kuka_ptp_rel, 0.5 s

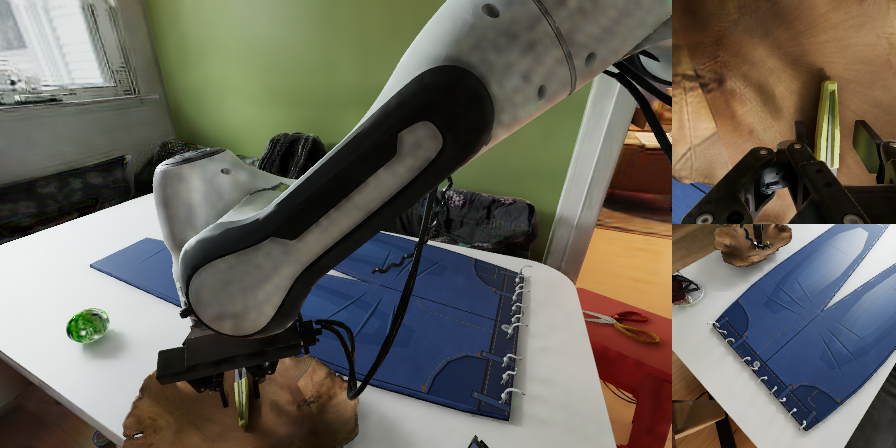R joints 37 59 4 -70 -5 130 63, 581 478 38, 0 0 -100, 38 92 0, 40. Camera 240 560 452, 71 -56 -43, -62 -78 -3

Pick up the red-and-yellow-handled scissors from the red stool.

PTP_REL {A1 -1.10, A2 -6.65, A3 0.09, A4 -5.78, A5 0.31, A6 -0.88, A7 -0.93}
GRIP(40.4)
